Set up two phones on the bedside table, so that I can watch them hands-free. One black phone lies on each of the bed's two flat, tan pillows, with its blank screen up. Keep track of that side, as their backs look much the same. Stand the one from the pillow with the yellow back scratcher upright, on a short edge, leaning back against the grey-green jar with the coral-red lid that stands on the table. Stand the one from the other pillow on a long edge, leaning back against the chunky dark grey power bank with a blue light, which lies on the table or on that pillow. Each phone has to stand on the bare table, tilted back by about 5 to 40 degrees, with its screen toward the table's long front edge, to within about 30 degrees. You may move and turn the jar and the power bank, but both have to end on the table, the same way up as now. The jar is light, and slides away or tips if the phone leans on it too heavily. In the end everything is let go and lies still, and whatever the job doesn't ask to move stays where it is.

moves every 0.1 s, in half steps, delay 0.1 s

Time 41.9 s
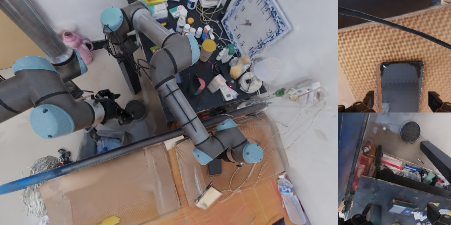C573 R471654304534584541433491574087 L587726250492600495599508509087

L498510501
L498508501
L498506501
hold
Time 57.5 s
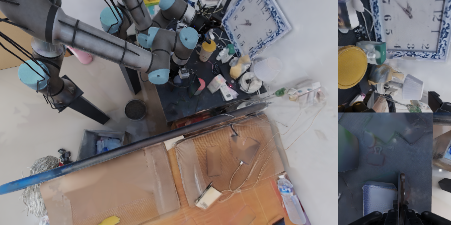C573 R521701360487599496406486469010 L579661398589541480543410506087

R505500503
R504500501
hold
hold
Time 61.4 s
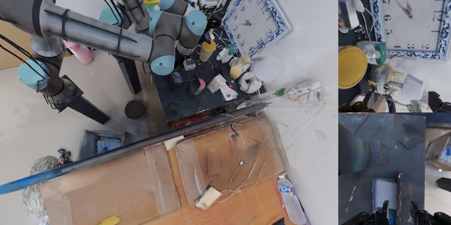C573 R524683361487599496406487469039 L579661398589541480543410506087

hold
hold
hold
hold
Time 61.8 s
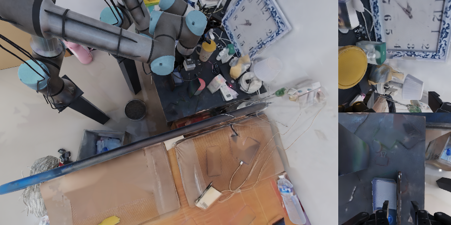C573 R524684361487599496406487469039 L579661398589541480543410506087

hold
hold
hold
hold
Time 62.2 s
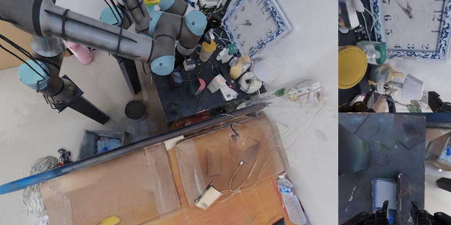C573 R524684361487599496406487469039 L579661398589541480543410506087

done
